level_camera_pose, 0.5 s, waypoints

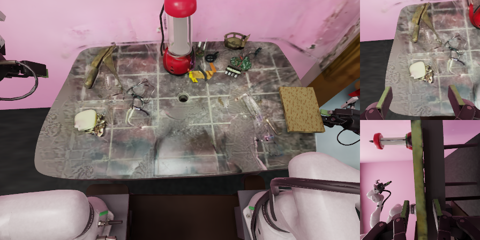R 616 841 409, -96 -1 27, -1 100 0, 43. L -403 452 342, -2 87 49, 100 1 2, 91. Camera 849, -1 91 42, 100 1 0
R654710352404499527499600500043 L399613336498587549600501502091

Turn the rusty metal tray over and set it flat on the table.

R652710354404500526500600500002
